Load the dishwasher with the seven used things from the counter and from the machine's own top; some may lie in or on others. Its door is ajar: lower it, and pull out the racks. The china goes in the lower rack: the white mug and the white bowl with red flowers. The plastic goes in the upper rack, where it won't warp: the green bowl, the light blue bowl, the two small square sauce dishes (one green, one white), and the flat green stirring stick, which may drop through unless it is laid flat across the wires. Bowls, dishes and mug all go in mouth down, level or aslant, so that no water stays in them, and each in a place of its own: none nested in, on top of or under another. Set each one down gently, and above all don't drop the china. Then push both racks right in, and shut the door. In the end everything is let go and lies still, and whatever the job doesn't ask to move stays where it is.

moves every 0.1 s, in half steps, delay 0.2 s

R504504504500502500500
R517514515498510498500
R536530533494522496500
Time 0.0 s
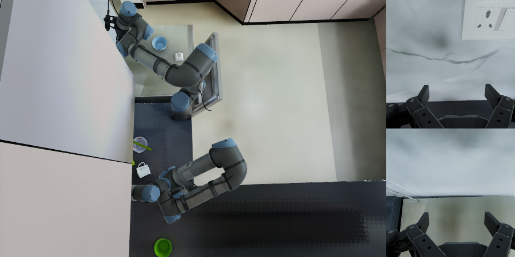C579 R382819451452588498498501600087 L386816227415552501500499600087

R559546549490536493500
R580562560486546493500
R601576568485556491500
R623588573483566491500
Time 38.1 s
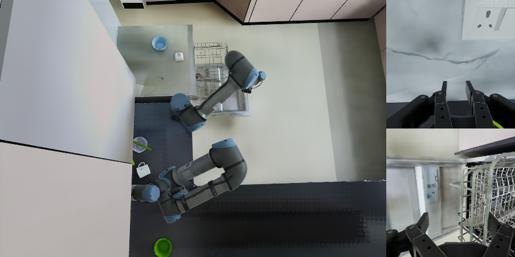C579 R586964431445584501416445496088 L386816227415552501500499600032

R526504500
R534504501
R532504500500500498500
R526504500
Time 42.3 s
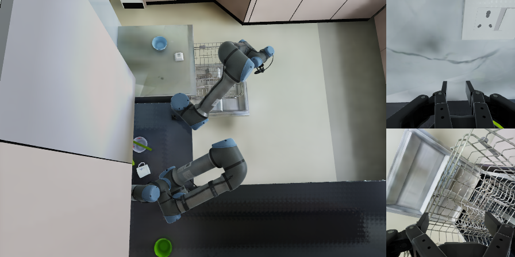C579 R598931458462592492426464443088 L386816227415552501500499600032

R371404583523422488500
R414442550513448493500
R460474519504476496500
R490496505500494500500
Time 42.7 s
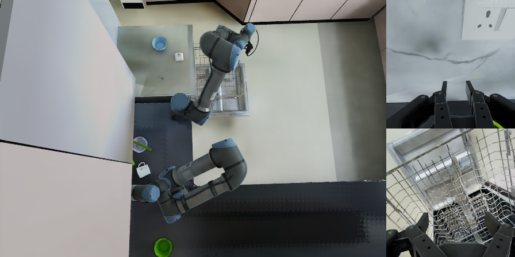C579 R573910478476597490468483407088 L386816227415552501500499600032

R498500500
hold
hold
hold
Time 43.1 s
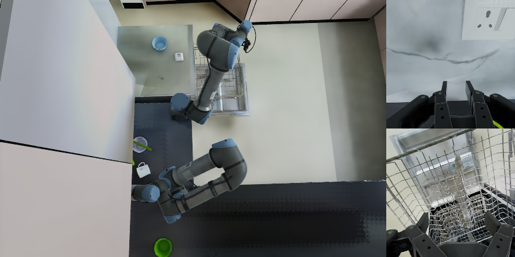C579 R570908480478597490474484405088 L386816227415552501500499600032

R490500503502496500500
R461490511504482498500
R420476522508460497500
R379458531510438497500
R345450533512420497500
R318446524514406497500
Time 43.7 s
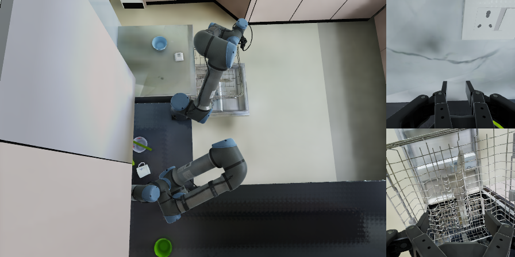C579 R561906482480597489489487401088 L386816227415552501500499600032

R301444509516396495500
R296446493518390495500
R297448475518388495500
R308456460516388497500
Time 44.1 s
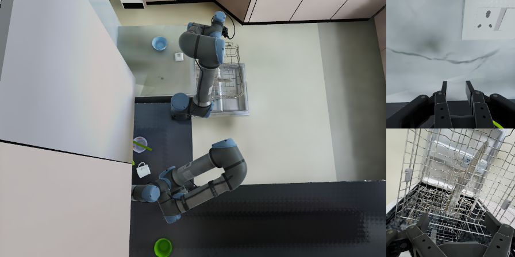C579 R528897486489599489546495412088 L386816227415552501500499600032

R326462445514392497500
R348470439512398497500
R374476438512410497500
R402484445510424497500
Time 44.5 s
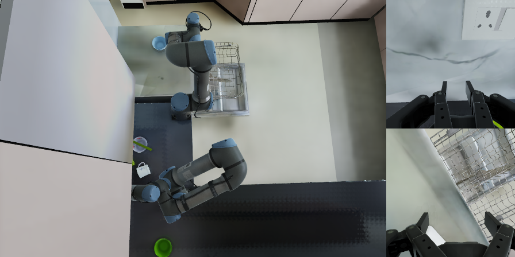C579 R494889478497600494593501462088 L386816227415552501500499600032

R429490455508444499500
R458494471504464498500
R483496487502484500500
R496498498
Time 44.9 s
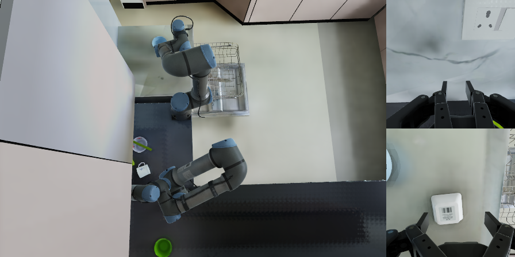C579 R477886469500600499600500504088 L386816227415552501500499600032

hold
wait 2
R496510498
R492518497
R490528495500496500500
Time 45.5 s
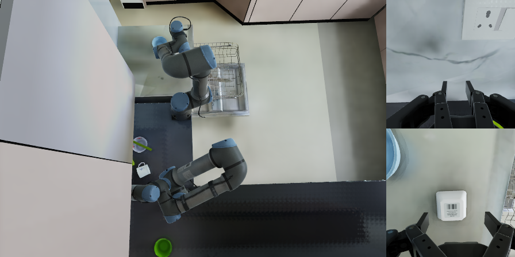C579 R475886468500600500599500511088 L386816227415552501500499600032

R490528495
R494530496
R496532498
R500528500
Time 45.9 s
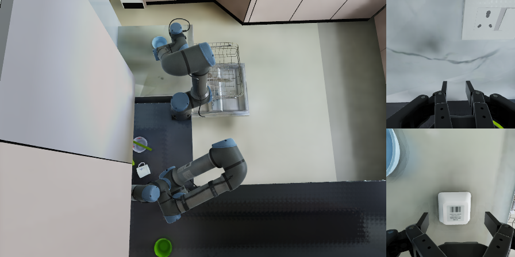C579 R474890467500600500599500513088 L386816227415552501500499600032

R500528500
R500528498
R500526498
R500518498
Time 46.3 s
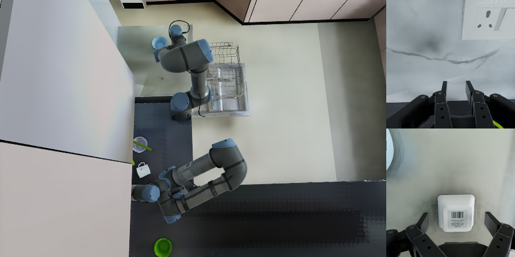C579 R473895467500600500599500513088 L386816227415552501500499600032

R500508500
R500506498
R500502498500500500460
R500502498500500500460
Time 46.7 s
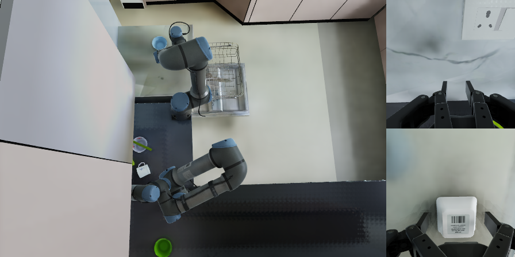C579 R473898467500600500599500513088 L386816227415552501500499600032

R500502498500500500460
R500500500500500500460
R500500500500500500460
R500500500500500500460
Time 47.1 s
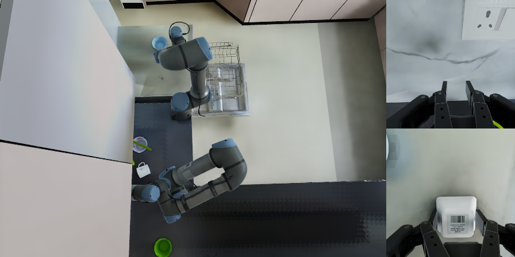C579 R473897467499600500599501513063 L386816227415552501500499600032

R498494498500500500460
R498506500
R500508500
R500508498
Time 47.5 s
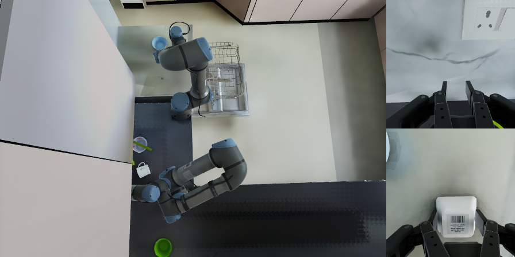C579 R473897467499600500599501513063 L386816227415552501500499600032

R502504496
R502508496
R502504498
R502508498
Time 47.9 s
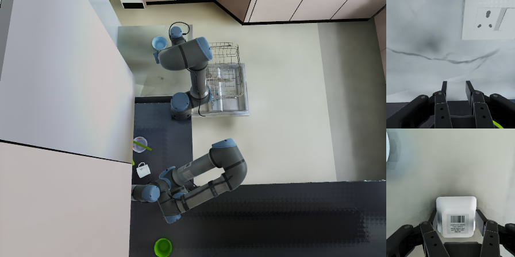C579 R473897467499600501599501513063 L386816227415552501500499600032

R500506498
R500504498
R500508498
R500506498
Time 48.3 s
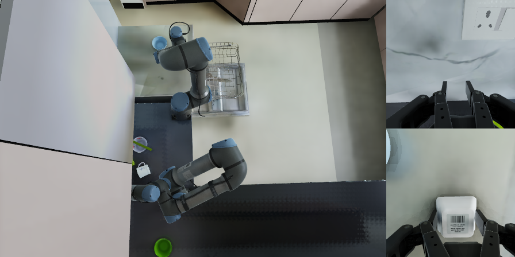C579 R473897467499600501599501513063 L386816227415552501500499600032

R502504498
hold
R500506500
R500504498
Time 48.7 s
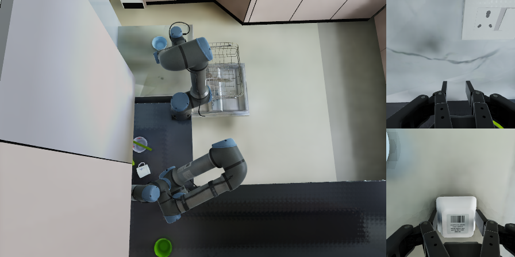C579 R473897467499600501599501513063 L386816227415552501500499600032

R500504498
R500506500
R500504498
R500506498
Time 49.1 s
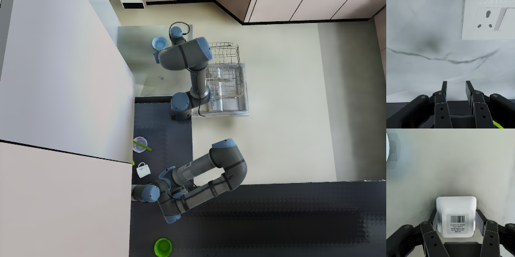C579 R473897467499600501599501513063 L386816227415552501500499600032

R500506498
R500504498
R500508498
R500506498
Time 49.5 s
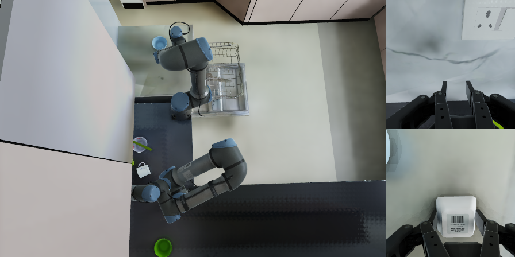C579 R473897467499600501599501513063 L386816227415552501500499600032

R500504496
hold
R500504502
R500504502
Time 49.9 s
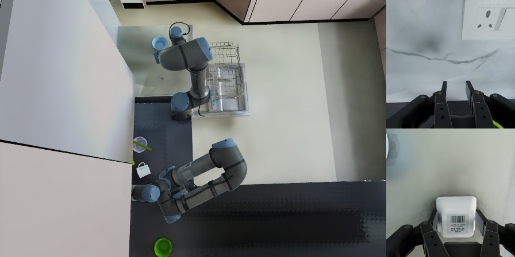C579 R473898467499600501599501513063 L386816227415552501500499600032

R498504504
R497502508
R497506508
R497504508
